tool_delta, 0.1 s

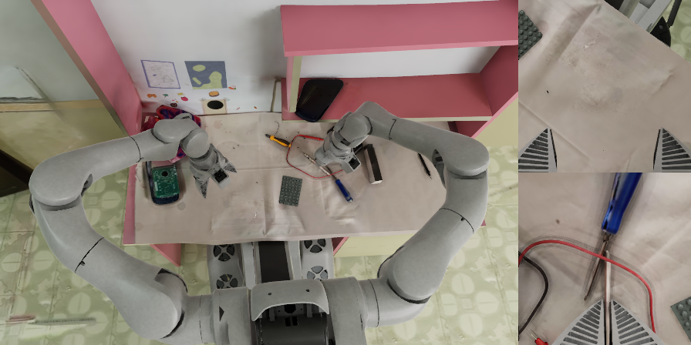R 189 1241 579, -16 98 16, -70 0 -72, 5. L -154 1148 468, 10 99 1, -76 9 -64, 119. Camera 1258, -2 92 40, 100 2 0

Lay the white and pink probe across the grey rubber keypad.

R497501500500500500495 L500500500
